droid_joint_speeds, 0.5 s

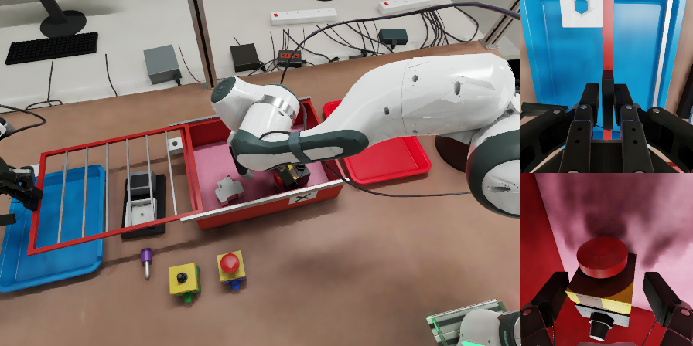R joints 22 53 25 -74 -32 97 -45, 517 -175 44, -18 -41 -90, 96 11 -24, 82. L joints -14 11 11 -125 -5 135 -2, 554 495 149, 0 0 -100, 3 -100 0, 17. Camera 143 -7 790, 47 -10 -88, -22 -98 -1

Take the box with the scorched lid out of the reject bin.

[0.01, 0.00, 0.00, 0.00, 0.00, 0.00, 0.01, 0.63, 0.00, 0.00, 0.00, 0.00, 0.00, 0.00, 0.00, 0.80]
